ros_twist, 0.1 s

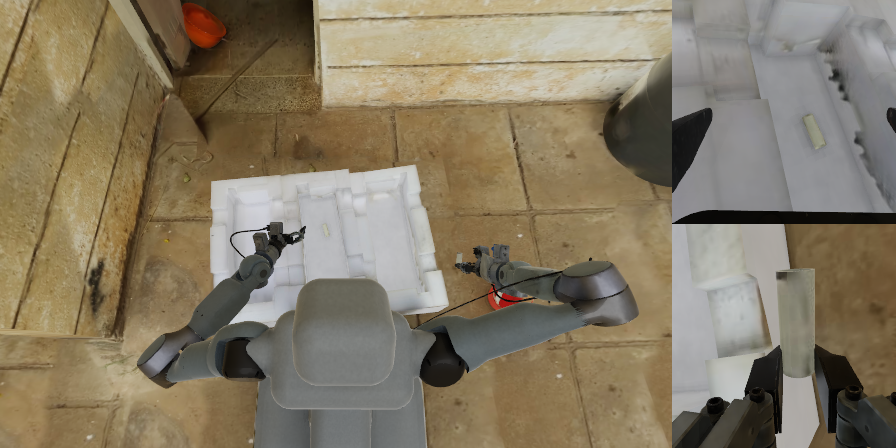R 323 -446 247, 34 27 -90, 3 -96 -28, 19. L 467 183 275, 73 -31 -61, -12 -93 34, 101. Camera -15 10 1568, 36 1 -93, 1 -100 0

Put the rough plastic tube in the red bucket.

right_twist: {linear: {x: -0.073, y: -0.193, z: -0.026}, angular: {x: -0.23, y: 0.15, z: -0.17}}
right_gripper: {position: 0.000}
left_twist: {linear: {x: 0.053, y: 0.272, z: -0.023}, angular: {x: 0.27, y: -0.04, z: 0.20}}
left_gripper: {position: 0.101}
